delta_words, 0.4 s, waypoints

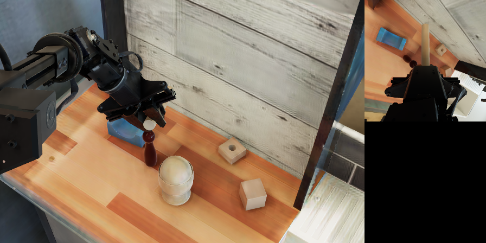R -40 564 462, 47 88 9, 88 -47 1, 15. Camera 672, 0 78 63, 100 0 0

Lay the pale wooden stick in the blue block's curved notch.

R left 50 down 20 away 18 tipaway 22 cw 13 tipleft 4 close 15
